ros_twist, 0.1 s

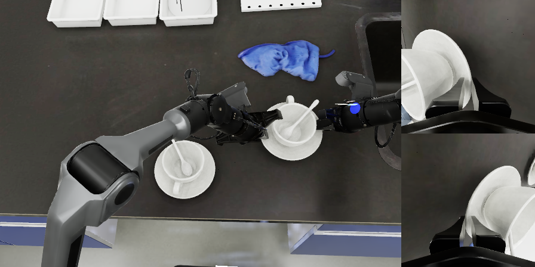R 417 -214 64, 16 61 -78, -18 79 58, 9. L 387 -71 63, 16 -53 -83, -16 82 -55, 10. Camera 13 -7 853, 43 9 -90, 6 -100 -7

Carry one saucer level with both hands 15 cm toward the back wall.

right_twist: {linear: {x: 0.136, y: -0.005, z: 0.014}, angular: {x: -0.01, y: -0.03, z: 0.00}}
right_gripper: {position: 0.003}
left_twist: {linear: {x: 0.135, y: -0.009, z: 0.014}, angular: {x: 0.00, y: 0.00, z: 0.00}}
left_gripper: {position: 0.000}
